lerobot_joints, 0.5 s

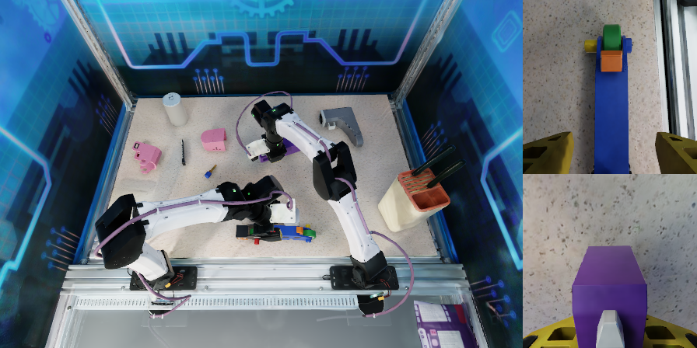R joints 33 139 126 -71 1 -78, 421 -34 56, 10 5 -99, 92 37 11, 20. L joints -63 90 62 -34 14 25, 133 -47 114, -1 -51 -86, -100 3 -1, 54. Camera -164 -8 951, 49 1 -87, 0 -100 -2
{"right_j1.pos": 33.3, "right_j2.pos": 139.3, "right_j3.pos": 126.4, "right_j4.pos": -70.7, "right_j5.pos": 1.1, "right_j6.pos": -78.0, "right_grip.pos": 21, "left_j1.pos": -63.0, "left_j2.pos": 89.7, "left_j3.pos": 61.6, "left_j4.pos": -34.0, "left_j5.pos": 14.3, "left_j6.pos": 25.2, "left_grip.pos": 58}

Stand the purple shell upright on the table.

{"right_j1.pos": 33.3, "right_j2.pos": 138.6, "right_j3.pos": 126.6, "right_j4.pos": -70.9, "right_j5.pos": 1.0, "right_j6.pos": -78.0, "right_grip.pos": 7, "left_j1.pos": -63.0, "left_j2.pos": 89.7, "left_j3.pos": 61.6, "left_j4.pos": -34.0, "left_j5.pos": 14.3, "left_j6.pos": 25.2, "left_grip.pos": 62}
